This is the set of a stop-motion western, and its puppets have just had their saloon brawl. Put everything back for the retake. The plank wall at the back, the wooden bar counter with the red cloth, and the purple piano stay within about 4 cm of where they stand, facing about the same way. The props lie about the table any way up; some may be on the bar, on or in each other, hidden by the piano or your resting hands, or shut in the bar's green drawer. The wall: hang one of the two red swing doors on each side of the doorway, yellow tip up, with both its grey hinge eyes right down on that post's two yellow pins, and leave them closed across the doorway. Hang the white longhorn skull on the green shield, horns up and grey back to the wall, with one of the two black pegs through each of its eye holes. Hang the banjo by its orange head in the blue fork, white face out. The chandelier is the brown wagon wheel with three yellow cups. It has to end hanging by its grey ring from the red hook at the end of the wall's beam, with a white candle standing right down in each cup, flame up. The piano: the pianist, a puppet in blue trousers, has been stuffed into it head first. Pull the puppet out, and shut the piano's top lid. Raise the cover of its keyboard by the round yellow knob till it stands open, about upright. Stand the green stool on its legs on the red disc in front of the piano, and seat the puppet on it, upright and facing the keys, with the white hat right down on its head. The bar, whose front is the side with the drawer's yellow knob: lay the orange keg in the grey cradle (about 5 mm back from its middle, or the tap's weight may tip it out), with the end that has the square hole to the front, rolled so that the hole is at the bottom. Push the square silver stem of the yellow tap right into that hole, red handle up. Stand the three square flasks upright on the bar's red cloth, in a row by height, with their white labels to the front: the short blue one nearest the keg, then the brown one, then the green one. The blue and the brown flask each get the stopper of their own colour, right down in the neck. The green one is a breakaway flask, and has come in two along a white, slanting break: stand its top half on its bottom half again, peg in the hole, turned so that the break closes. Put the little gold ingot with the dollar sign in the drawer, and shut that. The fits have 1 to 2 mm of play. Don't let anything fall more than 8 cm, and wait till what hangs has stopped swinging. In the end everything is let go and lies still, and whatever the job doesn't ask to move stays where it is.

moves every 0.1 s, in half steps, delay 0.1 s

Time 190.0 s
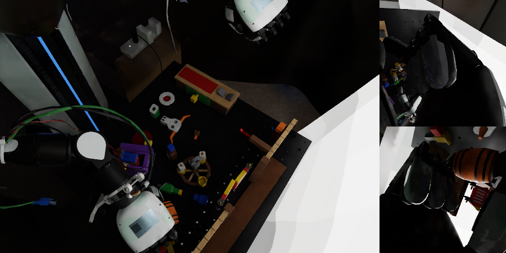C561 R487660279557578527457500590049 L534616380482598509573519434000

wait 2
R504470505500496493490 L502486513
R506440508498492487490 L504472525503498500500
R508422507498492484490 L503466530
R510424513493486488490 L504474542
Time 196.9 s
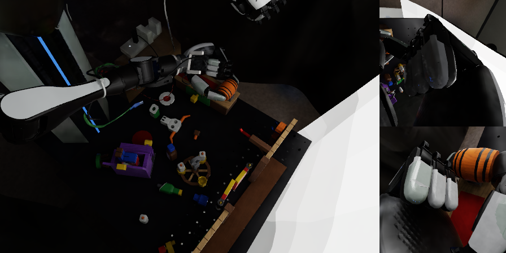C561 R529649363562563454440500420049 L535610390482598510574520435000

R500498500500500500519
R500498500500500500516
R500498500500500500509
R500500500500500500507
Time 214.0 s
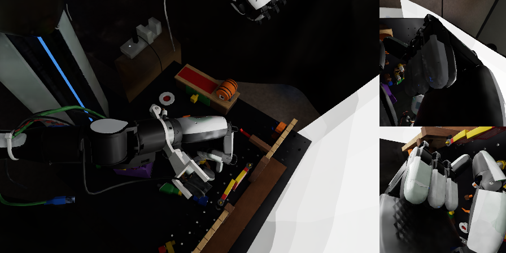C561 R515637296519597483420505440003 L535610390482598510574520435000

R510530493498498497500
R510528493
R504524495498500501500
R505520496
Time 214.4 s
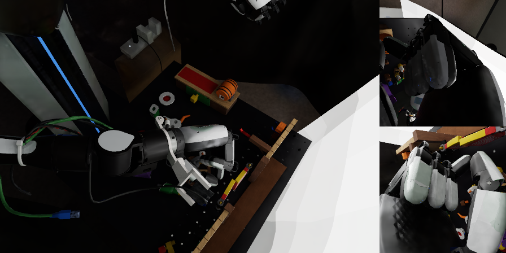C561 R516641295521596482421506439000 L535610390482598510574520435000

R504518499
R504518499500498500500
R504518499
R503520498
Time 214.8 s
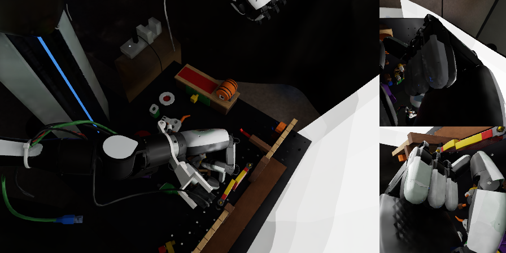C561 R517643294522596481421506439000 L535610390482598510574520435000

R503516500
R501510502
R501504504
hold
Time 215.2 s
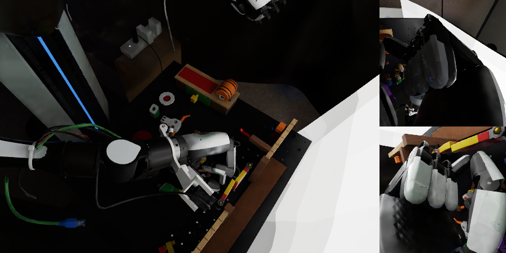C561 R518646294522596481421506439000 L535610390482598510574520435000

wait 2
R506502498
R512500496
R515498494
R512498496
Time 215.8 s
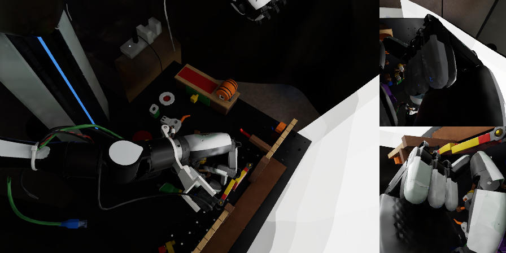C561 R519646294521596481421506439000 L535610390482598510574520435000

R513498498
R514498499
R518498497
R512498499
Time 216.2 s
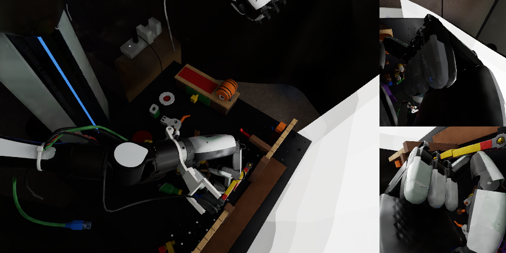C561 R521646293521596481421506439000 L535610390482598510574520435000

R506498501
R502498503
hold
hold
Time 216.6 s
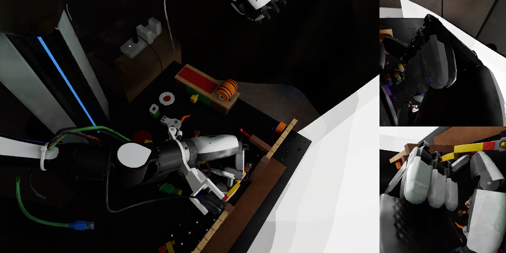C561 R522646293521596481421506439000 L535610390482598510574520435000

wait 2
R484482512501502502500
R468468527
R458472534508506507514
R453488528515512514511
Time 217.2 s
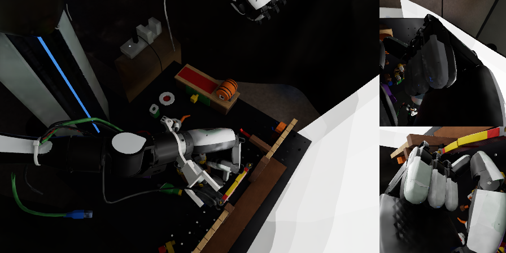C561 R518644297518597483420505440000 L535610390482598510574520435000

R459502519516512515522
R467510513514510515519
R473512511512508513515
R486506508506504508510
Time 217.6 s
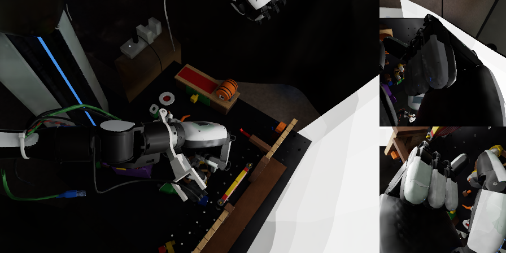C561 R511645301506600494415502448014 L535610390482598510574520435000

R490508507504502505510
R493510508502502503509
R491514512502502503508
R493514510502502503506
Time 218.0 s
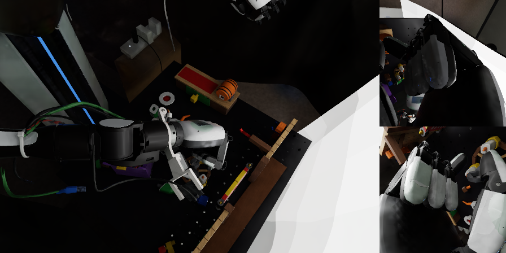C561 R509646302502600497414500450019 L535610390482598510574520435000

R490514510504502502505
R492512509502502503505
R492512509502502503505
R496508505501500502505
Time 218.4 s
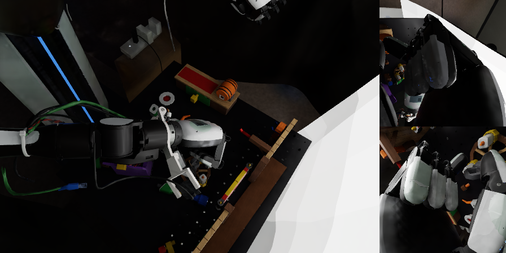C561 R508648304500600499413500451020 L535610390482598510574520435000

R497506502
hold
hold
hold
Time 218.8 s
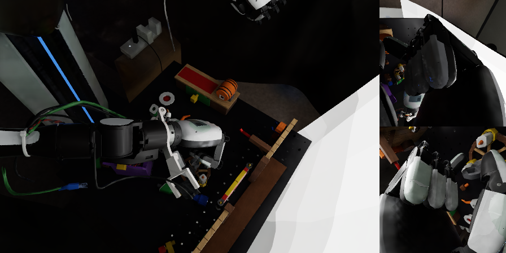C561 R507649305500600499413500451021 L535610390482598510574520435000

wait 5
R499510506
R497520512502498499500
R495522514
R494520512
R496518511
